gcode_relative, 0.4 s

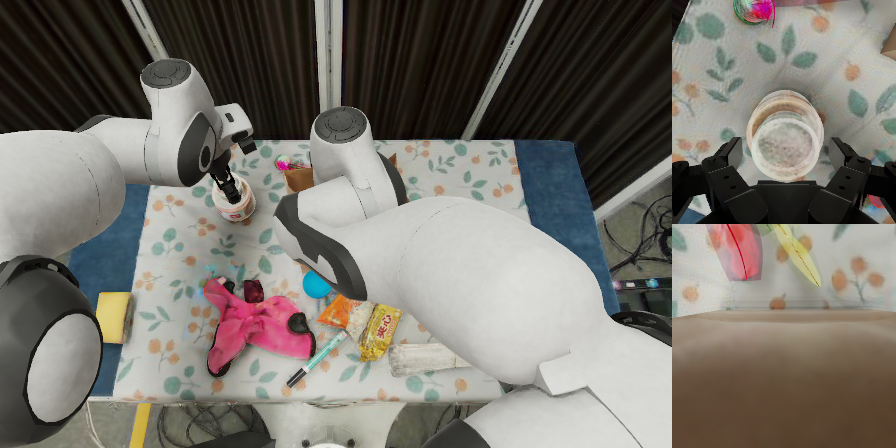R 526 19 104, 0 0 -100, 25 -97 0, 29. L 594 269 101, 0 0 -100, -81 -59 0, 78. Camera 196 -17 884, 39 6 -92, 10 -99 -2

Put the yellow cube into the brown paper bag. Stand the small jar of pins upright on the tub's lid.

T1 G91 G1 X0.1 Y0.2 Z1.2 A-0.1 B0.2 C0.0 S49.2
T2 G91 G1 X-0.2 Y0.2 Z0.3 A0.0 B0.0 C0.0 S77.5
